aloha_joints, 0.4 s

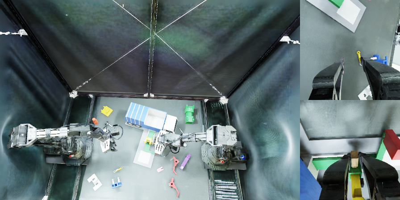R joints -7 13 26 -2 36 -169, 53 -54 38, 5 24 -97, -97 26 1, 11. L joints 14 -32 53 -30 41 9, -5 191 159, -22 -56 -80, -87 -25 42, 28. Camera -218 11 1257, 44 -2 -90, 3 -100 3
[0.242, -0.565, 0.926, -0.527, 0.722, 0.156, 0.44, -0.123, 0.230, 0.452, -0.043, 0.629, -2.953, 0.18]

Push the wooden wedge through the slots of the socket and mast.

[0.242, -0.565, 0.926, -0.527, 0.722, 0.156, 0.45, -0.123, 0.243, 0.432, -0.048, 0.634, -2.948, 0.00]
